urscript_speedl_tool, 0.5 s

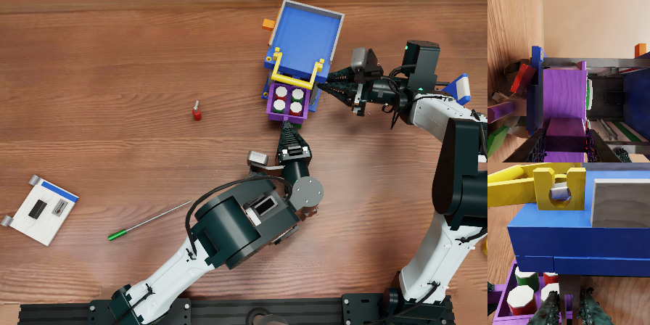R 170 757 437, -95 18 25, 25 -2 97, 12. L 92 820 362, -15 -1 99, 0 -100 -1, 22. Camera 899, 0 95 33, 100 0 0

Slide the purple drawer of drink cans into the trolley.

speedl(in_tool([0.000, 0.000, 0.000, 0.00, 0.00, 0.00]), a=5) # right
rq_move(254) # right
speedl(in_tool([0.002, -0.001, 0.002, -0.01, -0.07, 0.00]), a=5) # left
rq_move(225) # left
